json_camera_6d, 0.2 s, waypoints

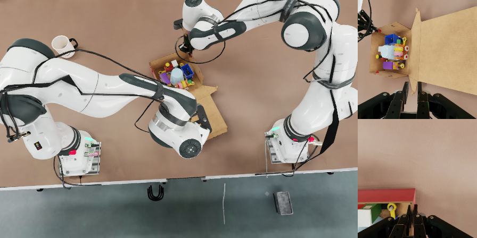R 62 -362 1229, 1 31 95, 92 -38 11, 6. L 12 -19 1006, -6 -31 95, 36 88 31, 20. Camera 1139, -1 -31 -95
{"right": {"position": [0.062, -0.362, 1.229], "rotation": [-0.397, -0.871, 0.289, 0.918, -0.380, 0.114], "gripper": 0.006}, "left": {"position": [0.012, -0.019, 1.006], "rotation": [0.931, -0.361, -0.057, 0.360, 0.879, 0.313], "gripper": 0.020}}

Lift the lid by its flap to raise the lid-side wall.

{"right": {"position": [0.062, -0.361, 1.229], "rotation": [-0.396, -0.871, 0.293, 0.918, -0.380, 0.112], "gripper": 0.000}, "left": {"position": [0.053, 0.038, 1.010], "rotation": [0.952, -0.286, -0.107, 0.303, 0.836, 0.457], "gripper": 0.020}}
